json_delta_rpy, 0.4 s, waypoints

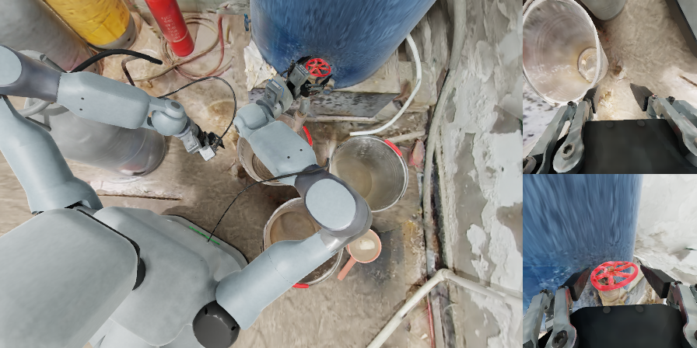R 724 -120 649, 94 -30 -14, -31 -95 1, 89. L 373 95 389, 9 -32 -94, -86 46 -24, 55. Camera 225 -186 1325, 16 9 -98, 49 -87 0

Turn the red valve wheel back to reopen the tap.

{"right": {"position": {"x": -1.4, "y": -0.3, "z": -0.1}, "grip": 0.77}, "left": {"position": {"x": -0.3, "y": 0.0, "z": -0.2}, "rotation": {"roll": 0.0, "pitch": 0.1, "yaw": 0.1}, "grip": 0.55}}
